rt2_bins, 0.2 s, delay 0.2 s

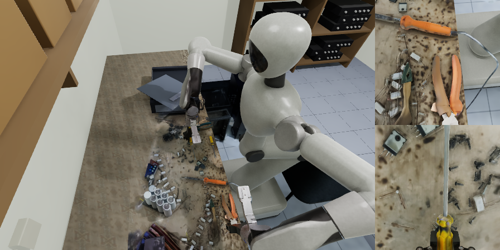R 336 -89 58, 1 9 -100, 100 4 2, 17. L 236 411 118, -1 -43 -90, -100 3 -1, 48. Camera 468 596 990, -11 -65 -75, -99 16 0

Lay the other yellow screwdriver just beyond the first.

0 117 124 126 128 128 128 255 128 128 128 128 128 128 76
